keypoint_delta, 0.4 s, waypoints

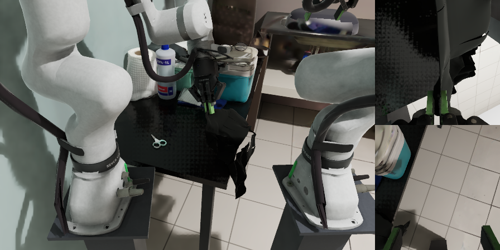R 423 219 885, -1 90 44, 100 0 2, 91. L 76 478 752, 15 88 -46, 83 -36 -42, 9. Camera 613, 0 58 81, 100 0 0

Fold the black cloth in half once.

L483489506489505506505498498
